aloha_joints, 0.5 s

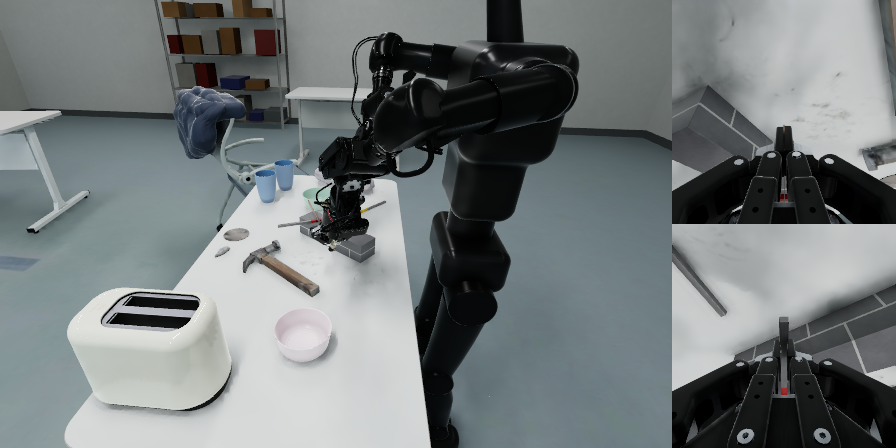R joints 96 -6 -39 94 -29 0 -31, 349 -78 70, 32 13 -94, -38 92 0, 8. L joints -76 27 18 -82 -77 27 12, 369 105 67, 15 -38 -91, 93 38 0, 3. Camera 283 904 572, 8 -87 -48, -100 -10 0
[-1.322, 0.473, 0.315, -1.428, -1.348, 0.468, 0.206, 0.03, 1.674, -0.099, -0.689, 1.639, -0.508, 0.000, -0.535, 0.09]

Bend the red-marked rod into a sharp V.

[-1.368, 0.428, 0.358, -1.404, -1.405, 0.477, 0.200, 0.00, 1.674, -0.099, -0.689, 1.639, -0.508, 0.000, -0.535, 0.00]
